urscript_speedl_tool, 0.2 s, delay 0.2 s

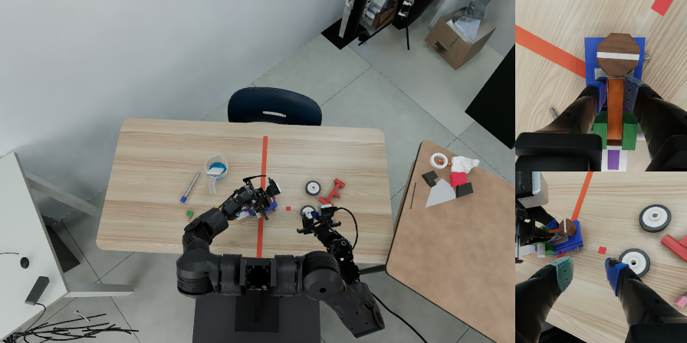R 173 1153 261, -37 60 71, 93 31 21, 29. L 18 1266 339, 32 93 15, 40 1 -91, 13. Camera 1324, -1 94 35, 100 1 0

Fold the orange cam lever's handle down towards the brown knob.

speedl(in_tool([0.000, 0.000, 0.000, 0.00, 0.00, 0.00]), a=5) # right
rq_move(172) # right
speedl(in_tool([-0.004, 0.005, -0.001, 0.01, 0.04, -0.01]), a=5) # left
rq_move(255) # left
